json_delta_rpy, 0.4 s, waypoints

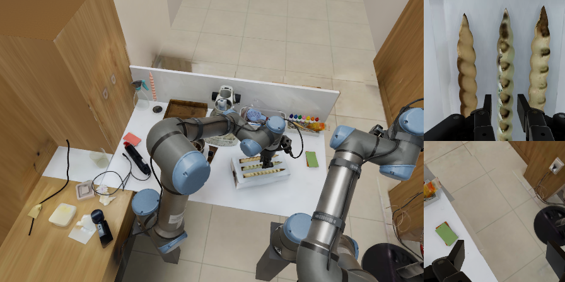R 286 -561 416, 40 -26 -88, -55 -84 0, 88. L 324 -156 95, 0 1 -100, -93 -36 0, 30. Camera -382 -25 1265, 56 9 -82, 17 -99 0

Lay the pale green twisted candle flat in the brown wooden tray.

{"left": {"position": {"x": 0.2, "y": -0.2, "z": -9.6}, "rotation": {"roll": 0.1, "pitch": 0.1, "yaw": -0.1}, "grip": 0.35}}
